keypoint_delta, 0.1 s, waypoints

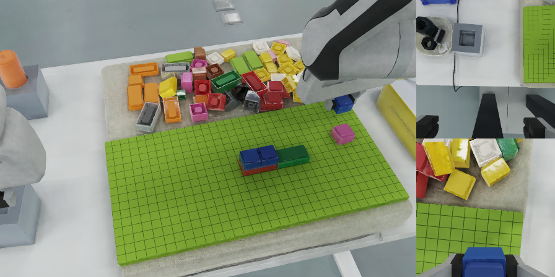R 260 566 555, -1 100 1, 95 1 32, 31. L -263 376 216, -1 100 -2, 98 2 21, 78. Camera 621, 0 78 63, 100 0 0

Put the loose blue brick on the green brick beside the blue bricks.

R500494494532500505473499485 L500500500504500501496500499
